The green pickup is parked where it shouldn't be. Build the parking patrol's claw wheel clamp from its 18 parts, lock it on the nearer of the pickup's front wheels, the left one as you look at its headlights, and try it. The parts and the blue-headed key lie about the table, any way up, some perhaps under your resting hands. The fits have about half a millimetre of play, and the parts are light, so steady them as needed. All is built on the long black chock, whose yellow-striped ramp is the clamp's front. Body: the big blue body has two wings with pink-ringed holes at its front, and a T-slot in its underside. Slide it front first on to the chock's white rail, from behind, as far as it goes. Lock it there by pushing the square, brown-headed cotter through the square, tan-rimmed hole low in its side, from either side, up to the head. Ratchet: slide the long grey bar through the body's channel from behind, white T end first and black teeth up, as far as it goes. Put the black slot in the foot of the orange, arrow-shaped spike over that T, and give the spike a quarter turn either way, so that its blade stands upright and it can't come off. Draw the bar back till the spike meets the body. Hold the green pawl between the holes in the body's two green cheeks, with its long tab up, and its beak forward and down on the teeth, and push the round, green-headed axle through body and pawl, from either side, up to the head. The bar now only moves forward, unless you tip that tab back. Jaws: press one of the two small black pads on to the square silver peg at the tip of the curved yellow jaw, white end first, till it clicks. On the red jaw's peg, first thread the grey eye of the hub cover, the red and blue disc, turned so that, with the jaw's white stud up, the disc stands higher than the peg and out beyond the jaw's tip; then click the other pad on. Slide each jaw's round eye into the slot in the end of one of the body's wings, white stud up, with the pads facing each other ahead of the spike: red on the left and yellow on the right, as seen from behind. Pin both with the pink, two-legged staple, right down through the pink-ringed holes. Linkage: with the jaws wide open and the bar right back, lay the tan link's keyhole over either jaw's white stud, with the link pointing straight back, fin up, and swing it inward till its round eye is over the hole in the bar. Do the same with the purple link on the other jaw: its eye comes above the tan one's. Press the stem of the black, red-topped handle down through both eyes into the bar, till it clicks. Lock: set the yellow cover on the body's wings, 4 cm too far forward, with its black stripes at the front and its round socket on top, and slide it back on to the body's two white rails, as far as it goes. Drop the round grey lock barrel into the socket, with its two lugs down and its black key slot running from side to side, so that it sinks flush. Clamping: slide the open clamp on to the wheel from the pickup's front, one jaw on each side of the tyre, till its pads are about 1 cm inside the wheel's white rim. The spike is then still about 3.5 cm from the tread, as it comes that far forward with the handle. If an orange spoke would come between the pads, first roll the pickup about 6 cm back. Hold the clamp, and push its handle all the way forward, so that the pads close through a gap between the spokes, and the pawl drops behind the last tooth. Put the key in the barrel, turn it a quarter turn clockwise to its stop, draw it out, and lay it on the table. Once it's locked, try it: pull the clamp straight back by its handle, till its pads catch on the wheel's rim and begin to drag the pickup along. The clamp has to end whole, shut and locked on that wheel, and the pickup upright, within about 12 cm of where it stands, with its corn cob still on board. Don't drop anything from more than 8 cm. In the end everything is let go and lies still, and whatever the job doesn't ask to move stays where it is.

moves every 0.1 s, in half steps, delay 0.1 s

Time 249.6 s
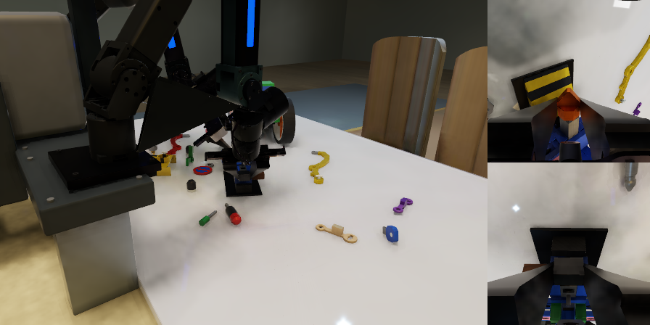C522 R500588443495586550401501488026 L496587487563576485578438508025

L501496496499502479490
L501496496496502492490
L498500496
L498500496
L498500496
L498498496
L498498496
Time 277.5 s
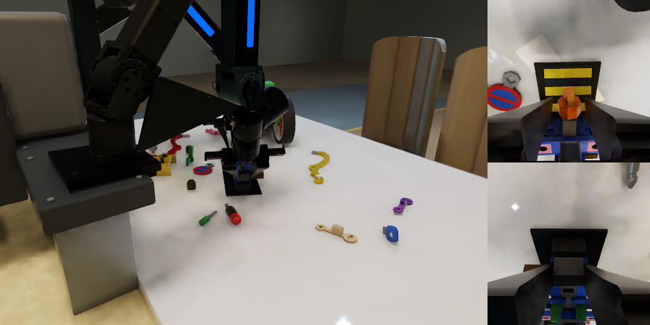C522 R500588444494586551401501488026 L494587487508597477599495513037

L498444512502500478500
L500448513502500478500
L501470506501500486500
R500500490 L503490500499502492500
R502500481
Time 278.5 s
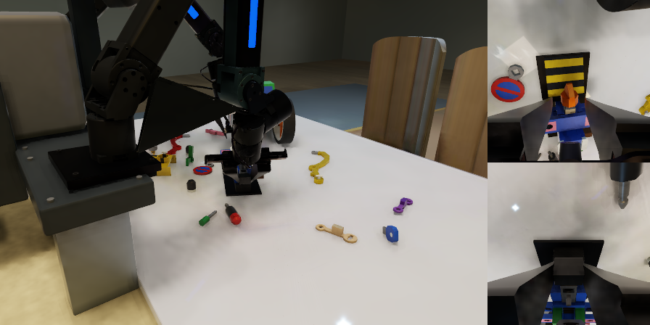C522 R501588439494586551401501488026 L493577489520595478598482513037

R503500484
R503500484
R503500484
R502500488
R501500496
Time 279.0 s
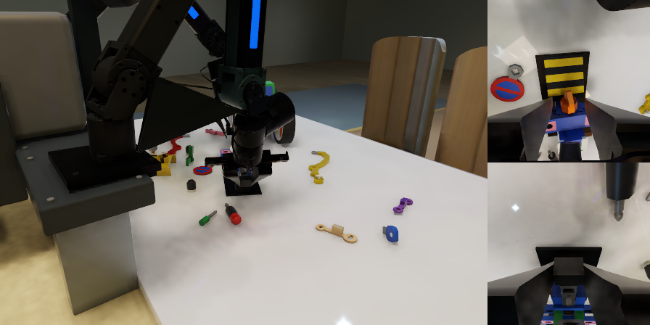C522 R501588435494586551401501488026 L493577489521595478598482513037

hold
hold
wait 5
R501500498500498500514
R501500498500498500512
R499498502502500501508
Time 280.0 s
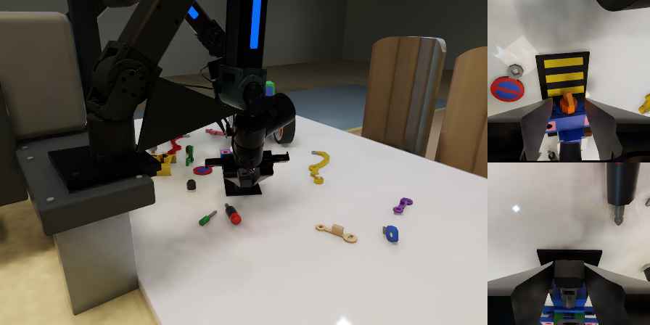C522 R501588434495587550401501488033 L493577489521595478598482513037

R500494510
R498494512
R500494513
R500494513
R500494513
R500494513
R501494511
R500494510
R499496507
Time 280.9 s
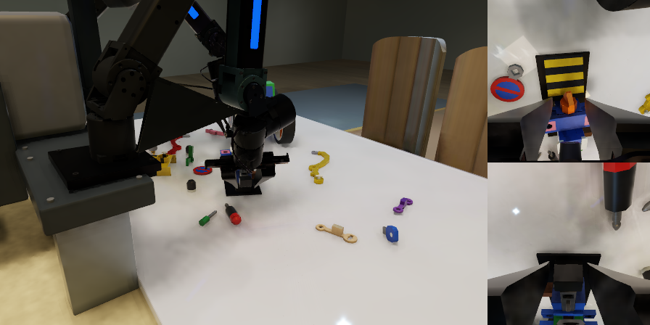C522 R501589434495587549401501488037 L493577489521595478598482513037

R499496507
R499496507
R499496507
R498496506
R499496504
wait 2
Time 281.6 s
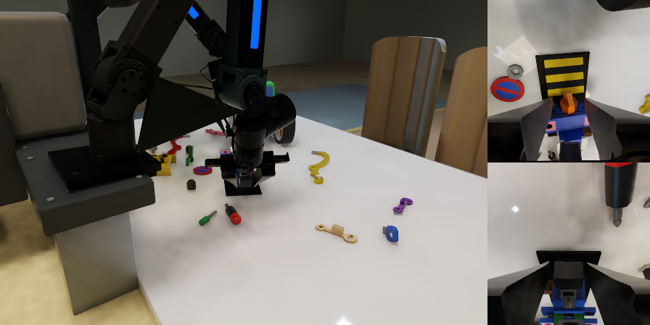C522 R501588434494586550401501487037 L493577489521595478598482513037

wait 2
R499476492 L489482517502492501500
R498454480499502502500 L477464535503484500500
R483464473492508504500 L468448549504476498500
R465486470485514509500 L464448551505474497500
R461496466481518511500 L463450549507474498500
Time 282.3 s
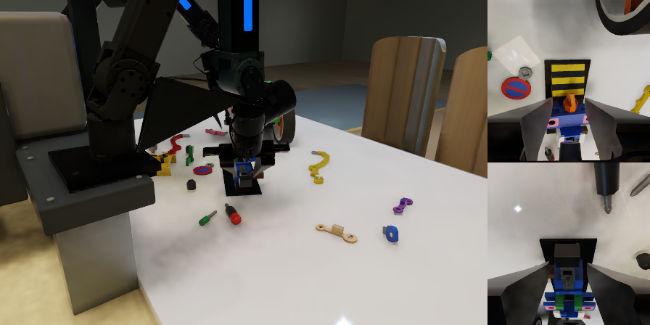C522 R500581432495587550400500491037 L488570495523595481596481522037

R478498477485514506500 L478468534504482498500
R480502476486516504495 L475468531504482498500
R474504471485518503495 L460464534506478499500
R470504468482520503500 L452452543507474498500
R482502478487516503500 L468466533504480498500
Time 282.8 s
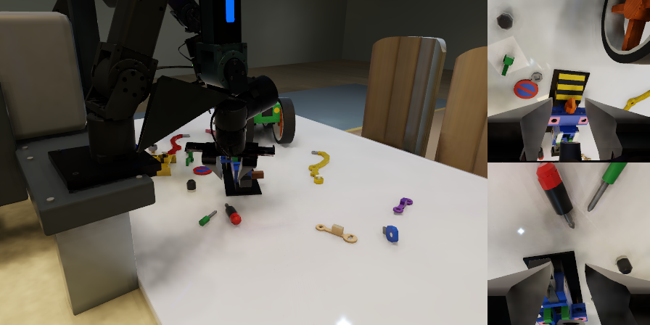C522 R492581426496591540400494503033 L479561503527595487591479537037

R483502473486516501500 L465472528504480498500
R478502467484520500500 L452468528504476498500
R471504459482522501500 L444458537507472498500
R484504472487516500500 L466472529507480498500
R487502472488518498500 L463476524504480498500
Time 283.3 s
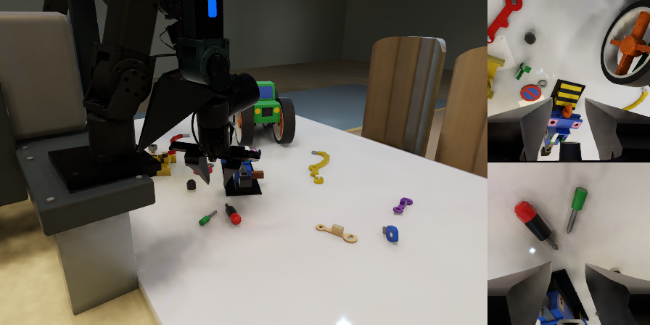C522 R486581419498595531402493517032 L469553510531595495582476551037

R481500464486522499500 L447474524504474498500
R478500457484524497500 L439466531505470497500
R483510458483524496500 L436470525508470496500
R486520460484522495500 L433472523508470496500
R491522467488520493500 L438476522507470495500
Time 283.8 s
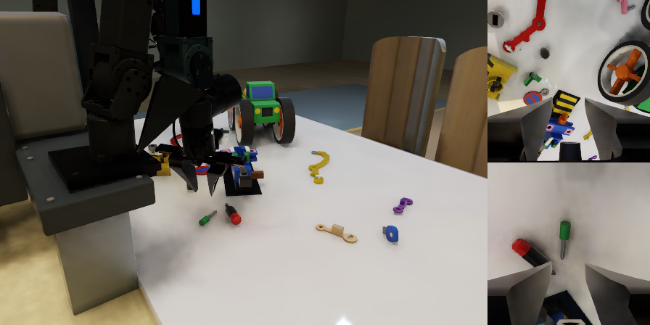C522 R480582411502598520406495533032 L455548514533594503570473566037

R500528484495512493500 L435480520507470495500
R508534499497506495500 L431482516507468495500
R513532506499502494500 L440484513507470495500
R513516506501502493500 L446490510507472495500
R510504500 L450494508507474495500
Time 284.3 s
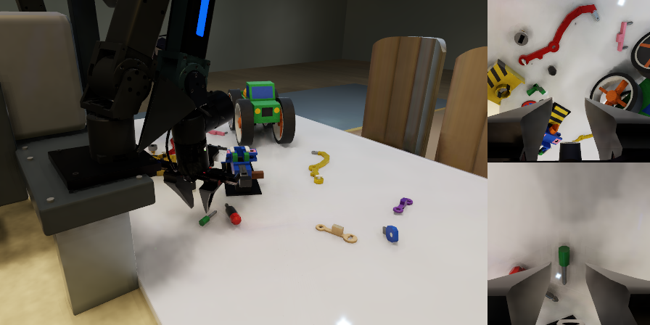C522 R479589408504599516408498539032 L439544517534593514553469579037

R507500498 L454494509507476498500
R504500495 L464494509507480498500
R504500495 L478494508505486497500
R504500495 L482496506505488497500
R505500494 L484496507505490497500
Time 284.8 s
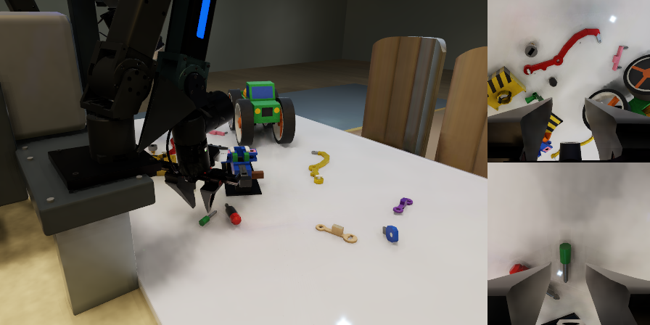C522 R479589409506598517408498539032 L429544517533592520540467585037

R505500494 L484496507506490499500
R504500495 L487496507506490499500
R504500495 L485496506504490498500
R505502494 L484496507505490497500
R505502494 L485496506505490497500
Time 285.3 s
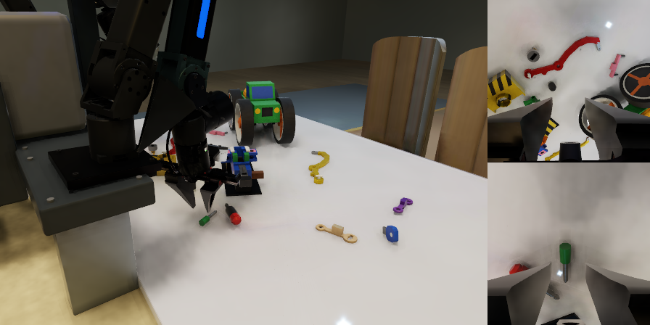C522 R479589409505598517408498539032 L425545517533592523535465587037

R504500495 L492494507504492498500
R505500497 L498494509504496498500
R505500494 L499494507
R505500494 L499494507
R504500495 L502494507
